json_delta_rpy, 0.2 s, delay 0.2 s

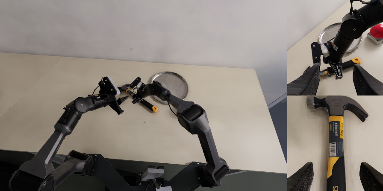R 421 86 49, 29 43 -85, 83 -56 0, 62. L 275 136 299, 62 -59 -52, -75 -63 -19, 44. Camera -112 27 959, 50 2 -86, 8 -100 2

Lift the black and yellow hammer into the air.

{"right": {"position": {"x": 0.0, "y": 1.0, "z": -6.4}}, "left": {"grip": 0.43}}
